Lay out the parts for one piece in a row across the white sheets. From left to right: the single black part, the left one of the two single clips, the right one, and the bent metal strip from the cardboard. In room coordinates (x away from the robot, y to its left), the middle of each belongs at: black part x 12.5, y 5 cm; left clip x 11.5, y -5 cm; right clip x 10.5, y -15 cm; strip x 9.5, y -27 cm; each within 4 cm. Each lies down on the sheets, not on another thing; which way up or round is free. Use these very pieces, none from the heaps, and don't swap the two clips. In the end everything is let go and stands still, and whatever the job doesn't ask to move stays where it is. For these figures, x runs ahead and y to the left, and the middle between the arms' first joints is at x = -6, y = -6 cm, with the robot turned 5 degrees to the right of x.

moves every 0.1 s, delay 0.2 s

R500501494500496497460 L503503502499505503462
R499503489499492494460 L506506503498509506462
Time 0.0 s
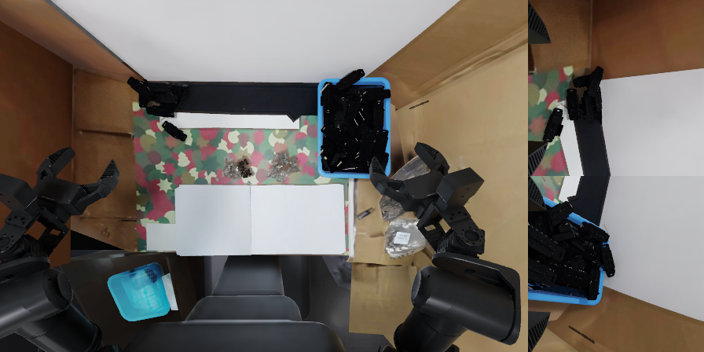C591 R569655266475559577596503529094e573640144 L407655265524559577596498472095e406642145

R501509474498482486460 L514516506496520512466
R500511463497473479460 L520523508495530517480
R502519451495468474473 L523529510493537522495
R501520448495464472483 L525532511492540525500
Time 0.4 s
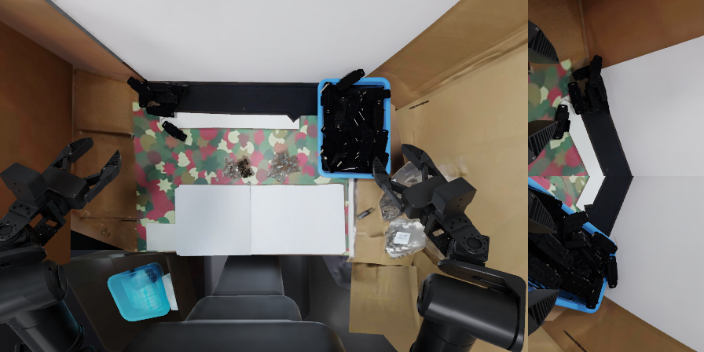C591 R569656258468564570584485552049e581629135 L412660268533566567584511447058e392635151

R503525446494463472493 L526531513493541525500
R504526447494463472500 L525531513493541525500
R505529449495464472500 L523530514493540525500
R505531451495464472500 L522529516493541525500
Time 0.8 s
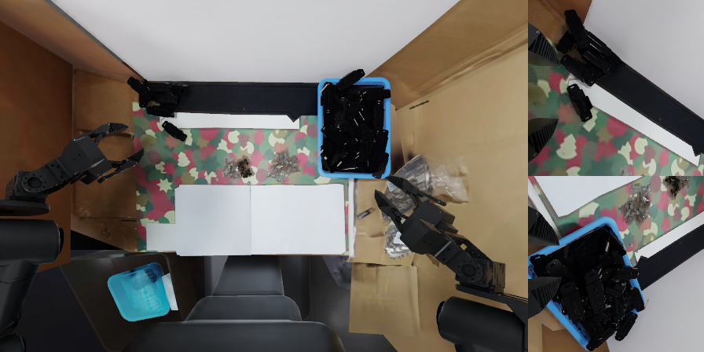C591 R569664238466580549534462586033e594605124 L423672273538585536534524409057e371621173

R506536455495464473500 L522531516494542526500
R506539459495464473500 L521531516495541525500
R506546469496476482500 L516528511494534520500
R505550478497487492500 L509525509495528517500
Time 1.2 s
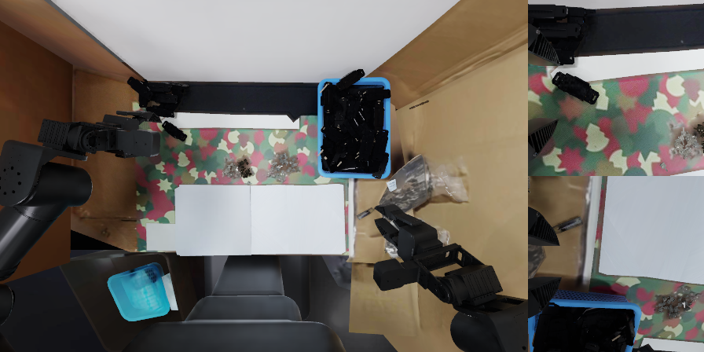C591 R573678221482593532470464588033e602591124 L432685278517598509469514406057e374617198

R506540488498495497500 L502518507497519512500
R504525498 L501512503498512507500
R502511502 L499505502500505504500
R501504501
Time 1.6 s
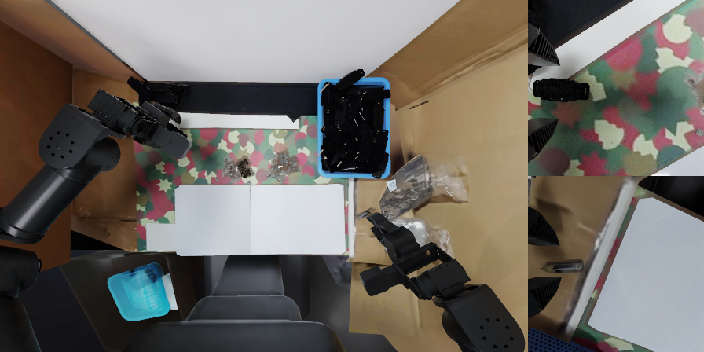C591 R574693216486595528458468585033e606590129 L434693280502600500441501419057e382619210

hold
hold
hold
R500502501 L500502500
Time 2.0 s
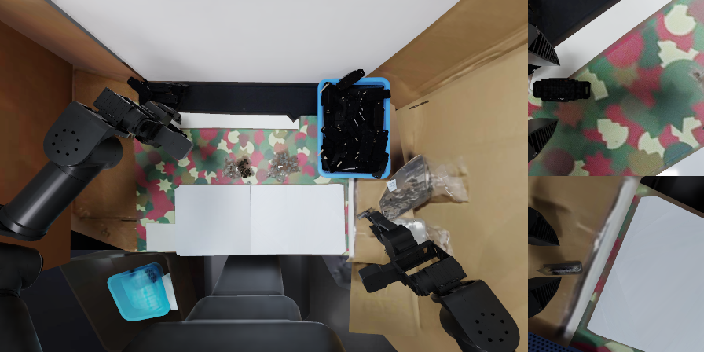C591 R575694217486595528458468585033e607591131 L434693280500600500440500420057e383619211

R498504503500499500500 L500504501
R497504504 L499506501
R498503503500499500500 L499506500
R498503502500498500500 L499506500
R498504503 L499507499
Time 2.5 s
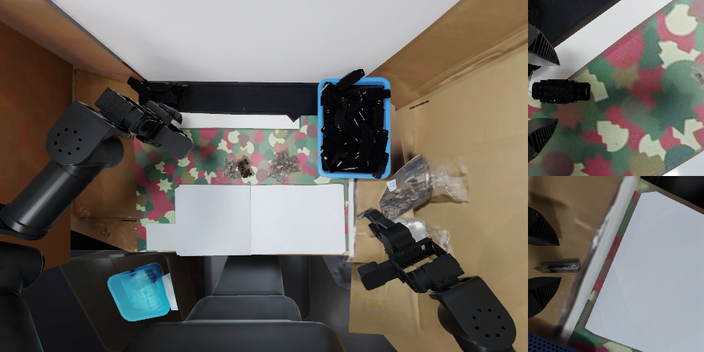C591 R574695218485595528457468584033e608592132 L434695281500600501440501420057e384620211

R497504503 L498508499
R497503503500499500500 L499507499
R498504502 L499507499
R500505502500498500500 L500507498
